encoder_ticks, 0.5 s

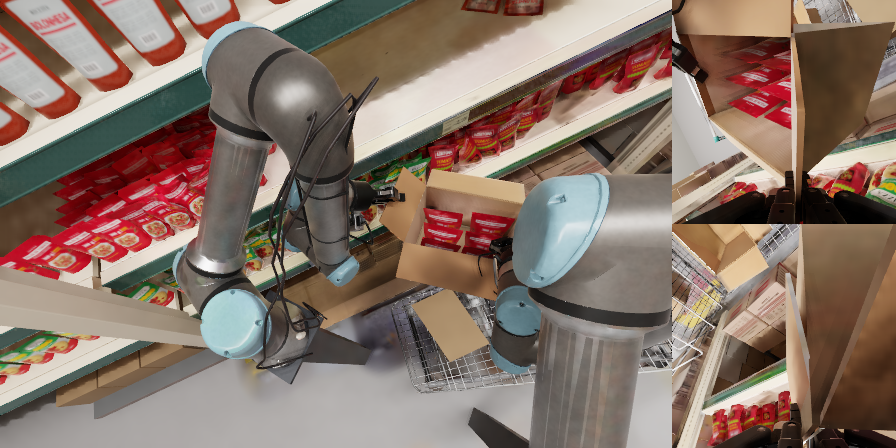R joints 110 -34 135 -240 -103 8, 477 -85 -63, 76 4 -64, -9 99 -4, 6. L joints 71 -43 148 -242 -111 -47, 451 223 -2, 53 -56 -63, -9 71 -70, 4. Camera 79 26 771, 27 37 -89, 45 -86 -23
3305,1660,3586,-680,873,2142,6,2853,1557,3727,-701,788,1512,4

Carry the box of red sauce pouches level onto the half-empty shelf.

3259,1589,3587,-627,954,2074,0,2830,1516,3758,-733,829,1428,0
